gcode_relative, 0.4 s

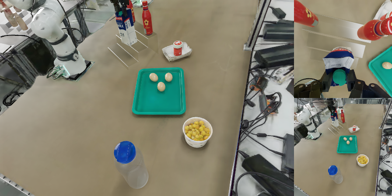R 295 228 298, 0 0 -100, 96 -30 0, 31. Camera 880 -597 728, -35 55 -76, 90 41 -12

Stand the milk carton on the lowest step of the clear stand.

G91 G1 X-26.8 Y-39.9 Z-10.3 A0.0 B-0.1 C-11.1 S31.1
